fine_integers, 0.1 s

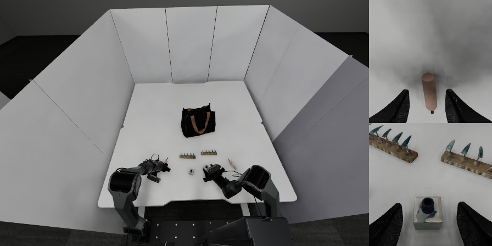R 312 -66 38, 76 37 -53, 44 -90 1, 53. L 340 229 29, 40 -19 -90, 42 91 0, 36. Camera -56 78 963, 63 0 -78, -1 -100 -2
31162,-6568,3753,-25024,-5927,-13959,5256,33966,22930,2862,5833,26238,-1334,3607

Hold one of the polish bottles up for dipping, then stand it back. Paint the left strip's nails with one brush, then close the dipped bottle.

31988,-5941,2141,-24897,-5896,-13936,5233,34008,23312,1636,5756,26541,-1288,3618
